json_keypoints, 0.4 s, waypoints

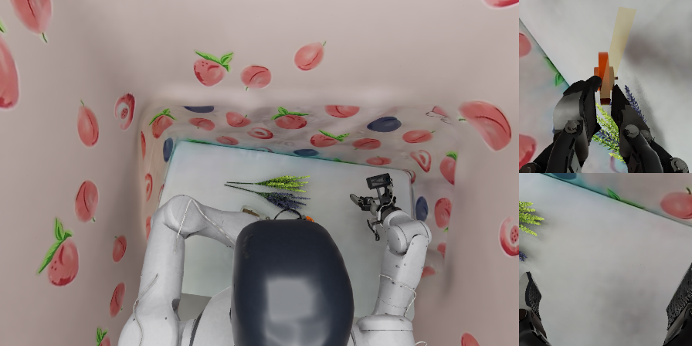R 459 -347 209, 78 22 -59, 27 -96 0, 121. L 368 -143 81, 37 -62 -69, -31 62 -72, 9. Camera 69 34 1273, 39 0 -92, 2 -100 1
{"right": {"points": [366.3, -372.6, 279.5, 440.8, -278.8, 208.8, 478.2, -414.3, 208.2]}, "left": {"points": [323.4, -68.6, 163.5, 363.6, -134.2, 70.3, 372.5, -152.2, 91.3]}}

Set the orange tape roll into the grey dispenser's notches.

{"left": {"points": [332.4, -53.9, 215.4, 368.2, -102.8, 111.4, 378.7, -115.4, 122.8]}}
